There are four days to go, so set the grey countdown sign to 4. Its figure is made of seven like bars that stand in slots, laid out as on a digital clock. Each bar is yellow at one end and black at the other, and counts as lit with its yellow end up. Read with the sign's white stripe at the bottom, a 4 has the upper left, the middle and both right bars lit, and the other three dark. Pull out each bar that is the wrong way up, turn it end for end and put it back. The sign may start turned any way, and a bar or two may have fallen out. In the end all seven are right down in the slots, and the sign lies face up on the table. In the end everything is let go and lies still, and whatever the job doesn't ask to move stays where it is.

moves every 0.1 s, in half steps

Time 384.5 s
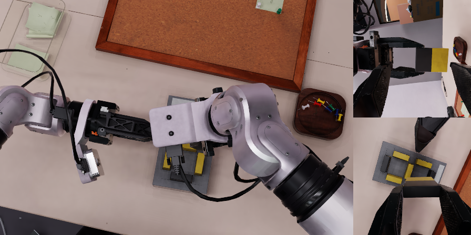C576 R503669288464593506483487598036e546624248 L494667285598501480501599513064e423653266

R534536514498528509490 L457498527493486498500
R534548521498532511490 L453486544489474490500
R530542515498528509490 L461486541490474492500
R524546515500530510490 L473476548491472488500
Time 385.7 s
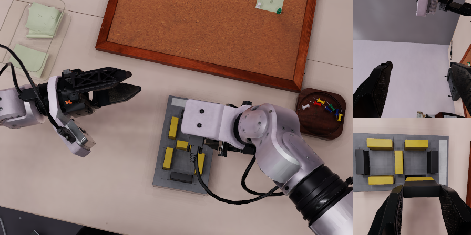C576 R512687292458589518517488598036e551634245 L485658303597485517515599501064e418652262

L491492521495484495500
L493492520495484495500
L493494520495484495500
L493494520495484495500
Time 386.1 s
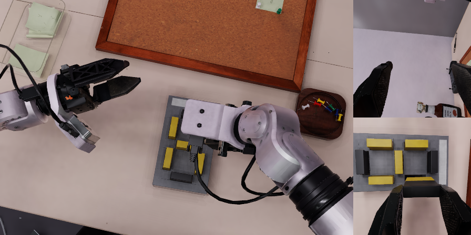C576 R512687293458589518517488598036e551634245 L484656306595482526519598500064e417652261

L493496514498488499500
L494500510500494500500
L495502505
L495504503
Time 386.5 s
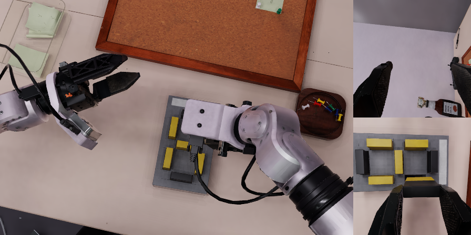C576 R512687292458589518517488598036e551634245 L484655308594481529520598500064e417652260

L496504501
L496504501
L496504501
L496504501
L498504500
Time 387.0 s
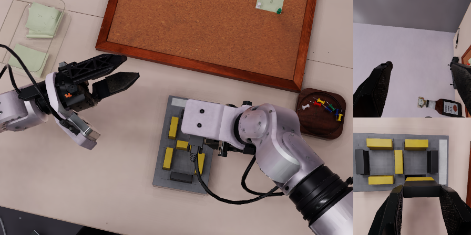C576 R512687292458589518517488598035e551634245 L484655308594481529519598500064e417652260

L498502500
hold
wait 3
R500510500500502500490
R500516500
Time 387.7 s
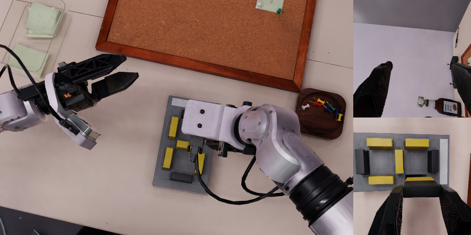C576 R512688292458589518517488598035e551635245 L483656308594482529519598500064e417652260

R500516500500502500490
R496514501
R497514503
R495516503
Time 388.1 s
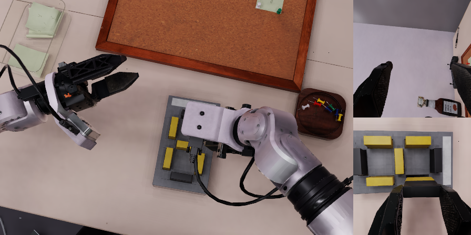C576 R512690292458589518518489598035e551636246 L483656308594482529519598500064e417652260

R497516505
R497514503
R499508502
R498504500
